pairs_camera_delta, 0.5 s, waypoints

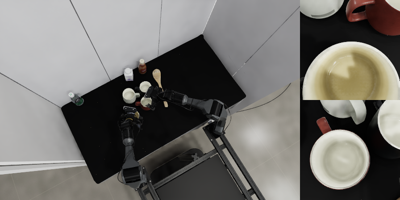R 5 -8 1330, -47 7 88, 40 -87 29, 99. L -111 110 1332, 8 -18 98, 99 14 -5, 87. Camera 1414, 0 -28 -96

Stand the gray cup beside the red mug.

R: position x=+89 y=-56 z=+59 rotation rx=-8.3 ry=+20.9 rz=+39.4 grip=-49 | L: position x=-22 y=-42 z=-7 rotation rx=+3.6 ry=-9.7 rz=-34.7 grip=-17
